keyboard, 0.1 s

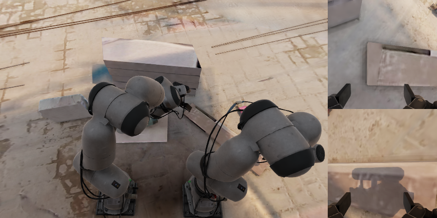R 546 1092 308, -27 92 27, 64 38 -66, 89. L 133 1081 597, 47 88 4, 71 -35 -61, 89. Camera 1172, 0 88 48, 100 0 0

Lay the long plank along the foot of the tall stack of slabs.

R> d6 s7 x1 L> d3 f3 w2
